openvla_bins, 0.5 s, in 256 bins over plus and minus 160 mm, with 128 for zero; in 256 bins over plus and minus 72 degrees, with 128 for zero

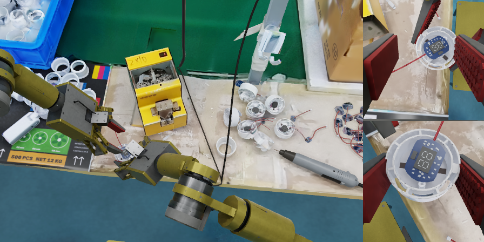R -140 89 940, -51 0 86, 61 -71 36, 51. L -156 46 894, 47 41 78, -4 89 -45, 48. Camera 947, 0 -45 -89

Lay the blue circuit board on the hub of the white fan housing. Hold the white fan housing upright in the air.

127 136 147 128 128 128 142 128 128 128 128 128 128 153
